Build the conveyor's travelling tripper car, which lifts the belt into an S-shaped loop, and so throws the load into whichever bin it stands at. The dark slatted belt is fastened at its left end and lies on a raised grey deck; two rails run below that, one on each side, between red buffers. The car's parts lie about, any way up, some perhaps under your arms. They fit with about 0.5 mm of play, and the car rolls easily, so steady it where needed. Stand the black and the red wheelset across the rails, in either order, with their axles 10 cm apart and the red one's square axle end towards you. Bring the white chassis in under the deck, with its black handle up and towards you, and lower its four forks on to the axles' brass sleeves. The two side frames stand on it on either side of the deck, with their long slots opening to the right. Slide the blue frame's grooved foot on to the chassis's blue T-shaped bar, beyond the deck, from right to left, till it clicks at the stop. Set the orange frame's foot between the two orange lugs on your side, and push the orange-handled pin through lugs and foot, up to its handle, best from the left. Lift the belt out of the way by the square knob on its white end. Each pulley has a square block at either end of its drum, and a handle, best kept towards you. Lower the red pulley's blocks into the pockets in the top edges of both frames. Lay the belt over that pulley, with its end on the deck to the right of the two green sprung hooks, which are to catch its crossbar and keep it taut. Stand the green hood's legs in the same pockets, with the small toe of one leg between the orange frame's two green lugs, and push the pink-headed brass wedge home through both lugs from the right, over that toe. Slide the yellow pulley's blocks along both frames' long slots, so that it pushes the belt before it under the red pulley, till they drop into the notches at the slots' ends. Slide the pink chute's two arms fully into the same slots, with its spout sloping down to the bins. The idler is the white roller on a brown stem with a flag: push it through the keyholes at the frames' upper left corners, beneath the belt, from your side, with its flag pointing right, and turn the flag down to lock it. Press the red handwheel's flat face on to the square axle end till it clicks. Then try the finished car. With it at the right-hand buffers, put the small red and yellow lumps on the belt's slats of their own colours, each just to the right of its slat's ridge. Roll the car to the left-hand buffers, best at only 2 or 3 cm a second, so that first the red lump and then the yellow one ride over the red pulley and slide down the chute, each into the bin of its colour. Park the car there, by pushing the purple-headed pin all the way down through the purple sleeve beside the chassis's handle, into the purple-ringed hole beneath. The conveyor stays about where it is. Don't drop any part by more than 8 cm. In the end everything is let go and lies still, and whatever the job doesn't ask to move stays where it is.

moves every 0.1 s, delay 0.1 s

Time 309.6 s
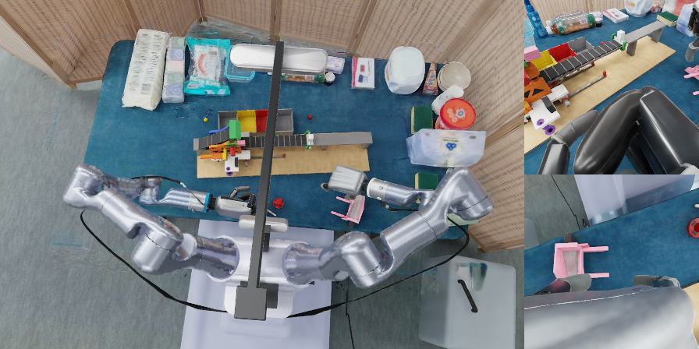C573 R571802325494597475408505539053e613693296 L498788325551555566580498440030e399721314

R517507491
R516507492502499501500
R519508492502498502500
R522511489501498501500
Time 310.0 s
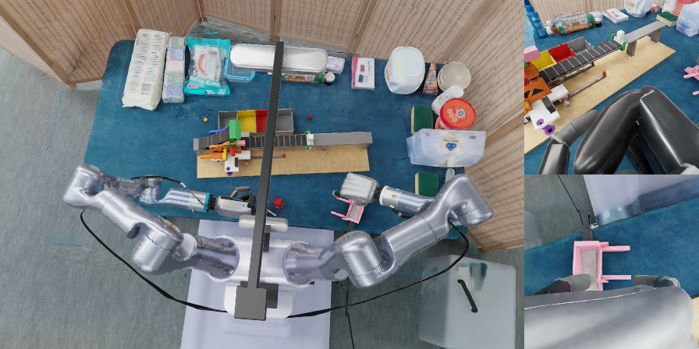C573 R580806321494597477407503537053e616699293 L498788325551555566580498440030e399721314

R516507492
R510504494501499501500
R506506496
R503507497
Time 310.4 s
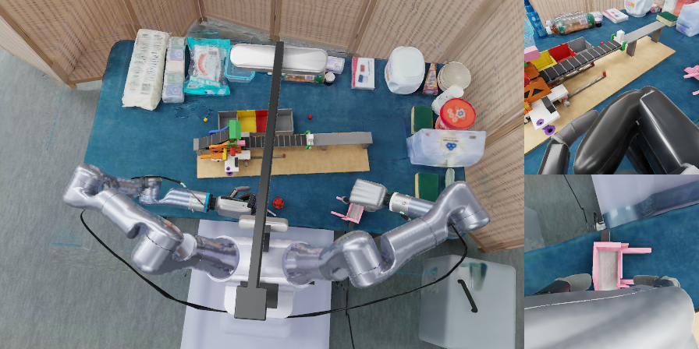C573 R585809318494597478406502535053e617704292 L498788325551555566580498440030e399721314

R503507497
R502506498
R502505498501499500500
R501505498
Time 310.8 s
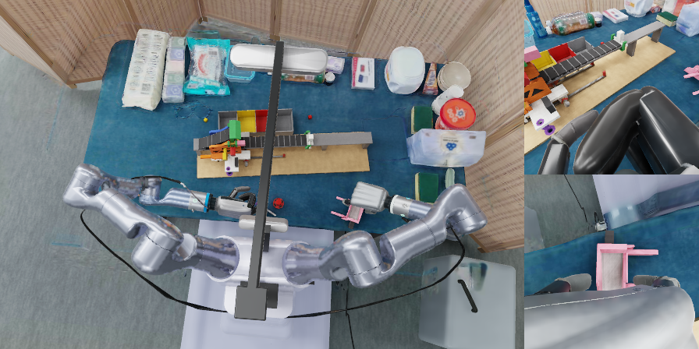C573 R586812317494597478406502535053e618708291 L498788325551555566580498440030e399721314

R502505498
R501504498
hold
hold
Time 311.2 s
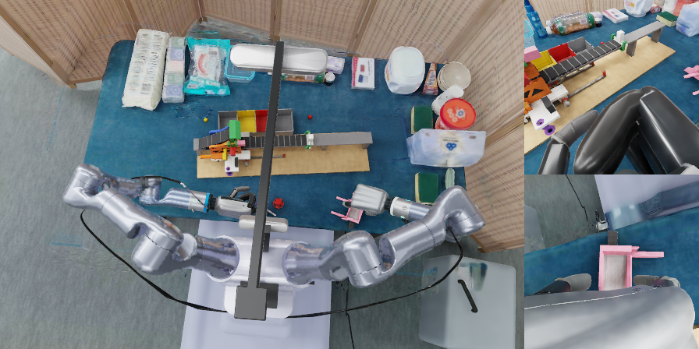C573 R587814316495598479406502534053e618710291 L498788325551555566580498440030e399721314

hold
hold
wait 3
R500504500501500501500
R499509500
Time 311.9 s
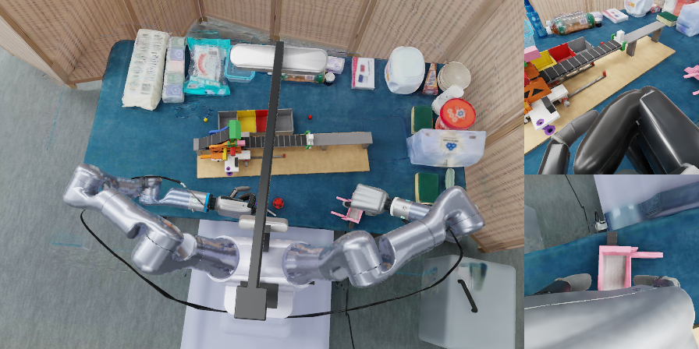C573 R587814316494598479406502534053e618711290 L498788325551555566580498440030e399721314

R497509499
R497507500
R499507500
R499508500
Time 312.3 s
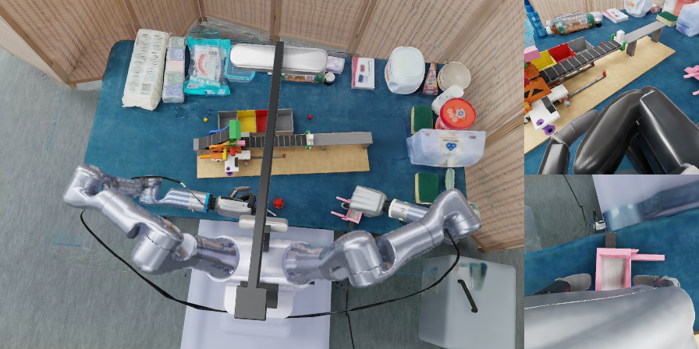C573 R586818316493598479406501534053e618715290 L498788325551555566580498440030e399721314

R498508500501500501500
R499505501
R499502501500500500489
R499502501500500500489
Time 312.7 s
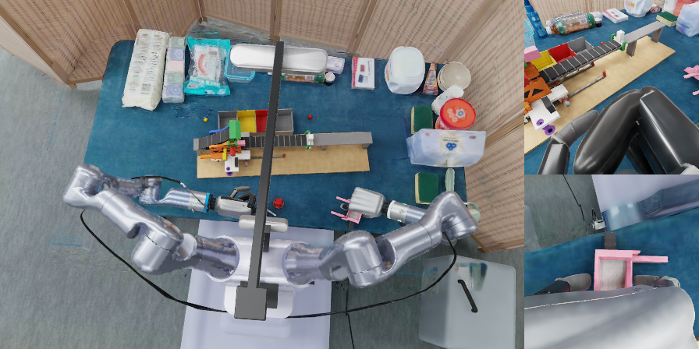C573 R586820315493598480406500534053e617718290 L498788325551555566580498440030e399721314

R499502500500500500460
R499500501500500500460
R500500501500500500463
R500500501500500500463
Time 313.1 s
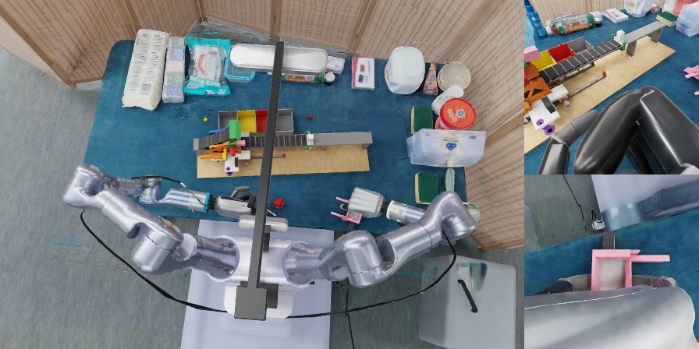C573 R586821315493598480406500534040e617718290 L498788325551555566580498440030e399721314

R500500501500500500464
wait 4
R498489501 L515502499
R496479501499500501490 L529505498
R499480502 L530504497
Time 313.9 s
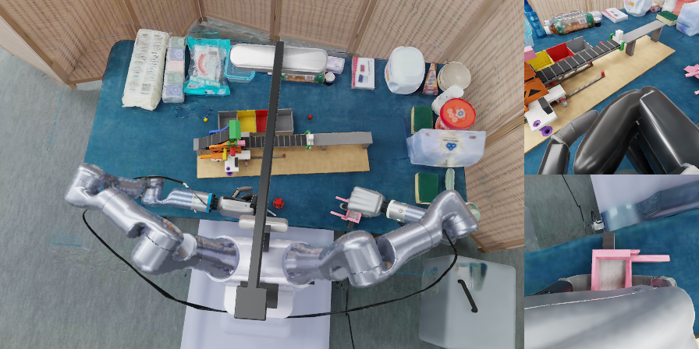C573 R585818316492598480406499534040e617715290 L502789324551556566580499440030e400722315

R488485507497503501490 L529505497
R477487513495505502490 L531505498
R475487515495505502490 L530504497
R475489516495505502490 L529505498
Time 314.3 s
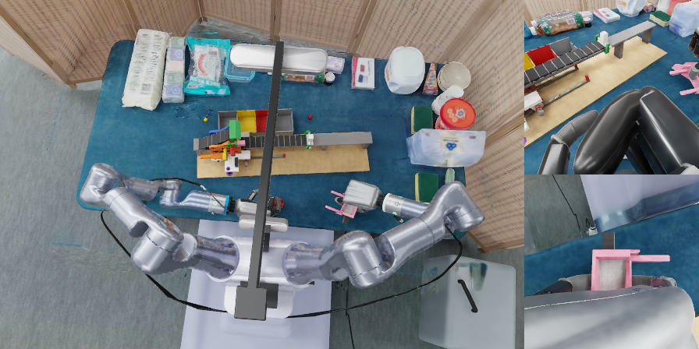C573 R578811319488596475408499538040e616708294 L514791323551556566580499440030e405730318

R472490516494506502490 L530506499
R472491517495506502490 L529506501
R473491517495505503490 L521507505
R472491517494506503490 L514509509
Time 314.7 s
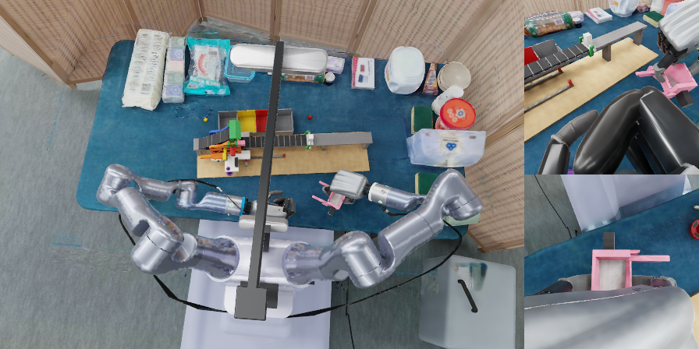C573 R567807325482593468411499546040e613702299 L525793323551556565579498439030e411737320

R472490517494505502490 L510510511
R471490517494505502490 L506505507
R472491518495506503490 L502500503
R474491516495505503490
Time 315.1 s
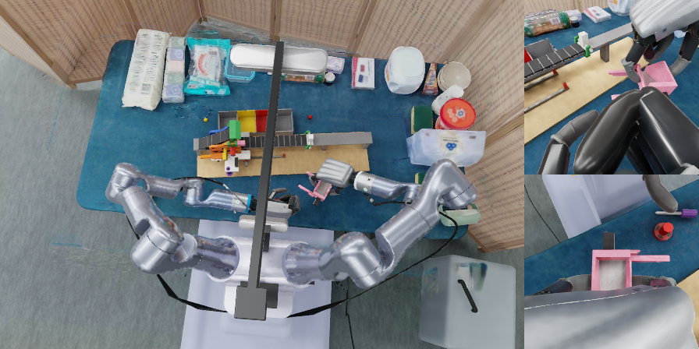C573 R553803333474589461416499554040e609699304 L528796325551556566580499439030e415740321

R484495509497503501490
R486496508498502501490
R487497507497503501490
R486495508498503501490
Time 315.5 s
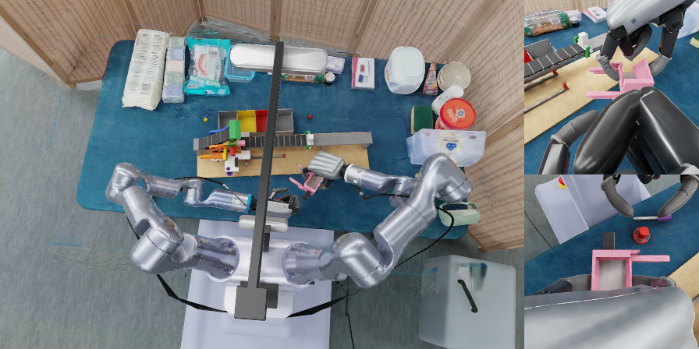C573 R548801337471586459418500557040e606697307 L528796325551555566580499439030e415740321

R489496506498502501490
R491497506498501501490
R493498505
R494499504499501500490e501500499
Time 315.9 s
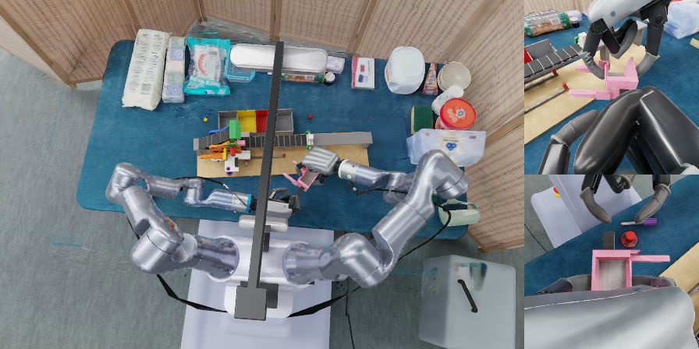C573 R543800339468585457420500559040e605696309 L528796326551555566580498439030e415740321

R494498503e501500499
R495498503499501501490
R496498504499502500490
R497499503
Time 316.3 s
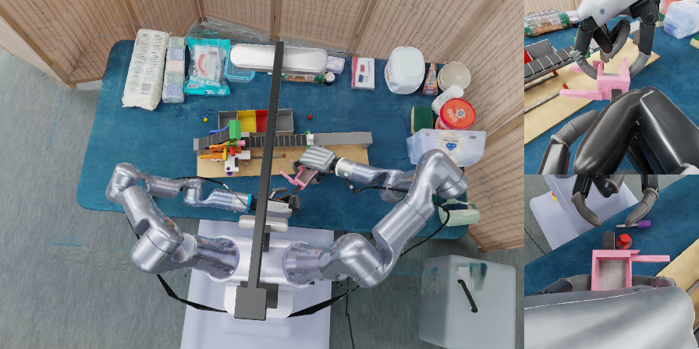C573 R541799340467584456421501561040e604696309 L528796326551555566580498439030e415740321

hold
hold
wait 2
L503503504501500501500
L505505507
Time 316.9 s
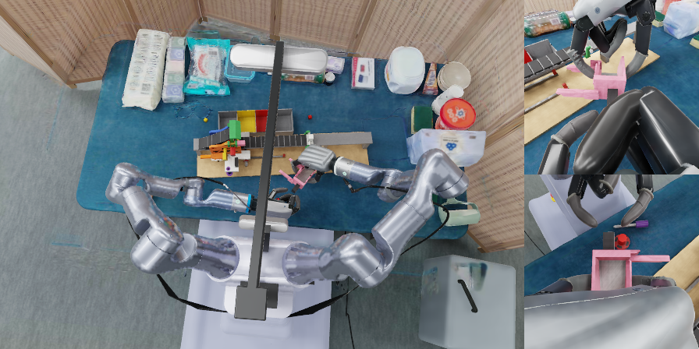C573 R540799341467584456421501561040e604696309 L528796326551555566580499439030e416740322

L505506507501501501500
L504505505
L504504504
L504504504
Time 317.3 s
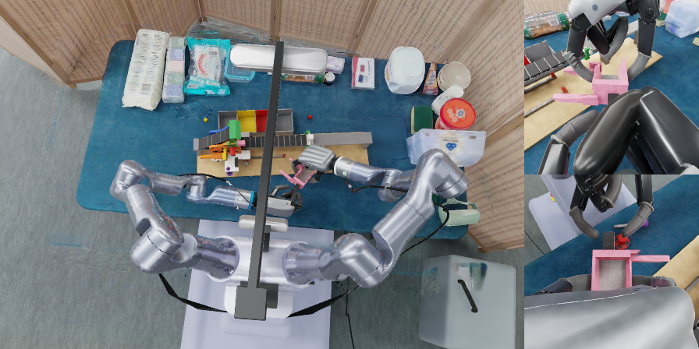C573 R540799341467584456421501561040e604696309 L530798329551555566579500439030e418740323

L503504504501501501500
L502502503
L502502502501500500484
L502502503500500500484
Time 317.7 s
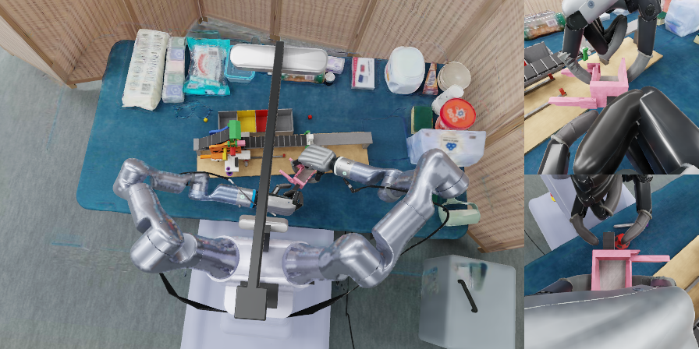C573 R540799341467584456421501561040e604696309 L531799330551555566579501438028e420740324

L501502502500500500477
L500501501500500500485
L500501500500500500490
L500501500500500500490
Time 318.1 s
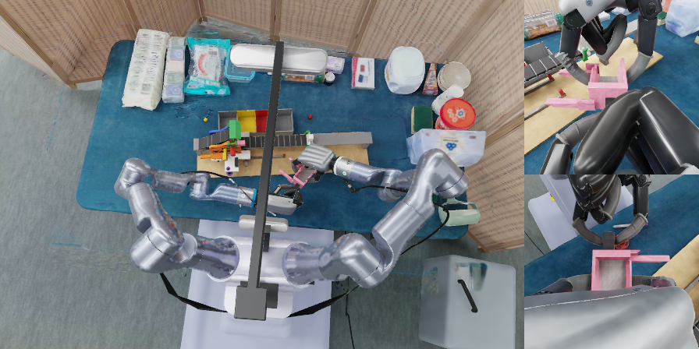C573 R540799341467584456421501561040e604696309 L532799330551555566579501438014e420740325

L499501500500500500491
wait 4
R501501500500500500514
R501501500500500500512
R501500500500500500511
hold
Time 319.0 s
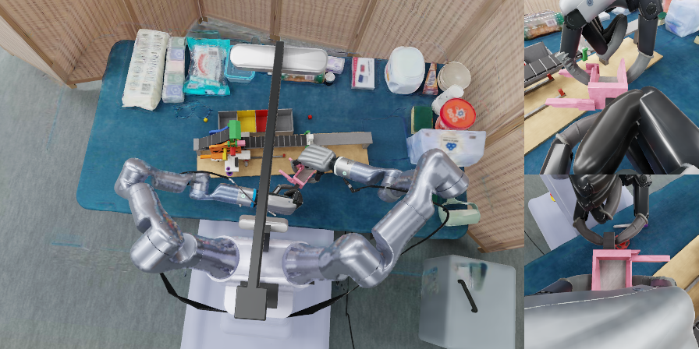C573 R540799341467584456421501561041e604696309 L532800330551555566579501438013e420740325

hold
hold
R501499501500500500515
R501498501500500500515
R503488507500499501509
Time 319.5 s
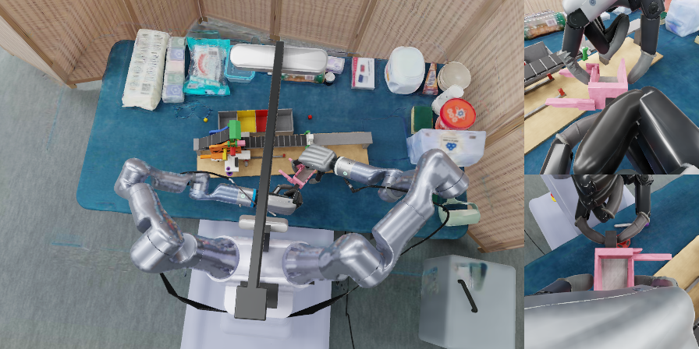C573 R541799341467584456421501562049e604695309 L531800330551555566579501438013e420740324

R505477512
R494471519502498500500 L493490512501492500491
R481471520502496500500 L485479524501485500491
R471475518502495501500 L484480524500485500491
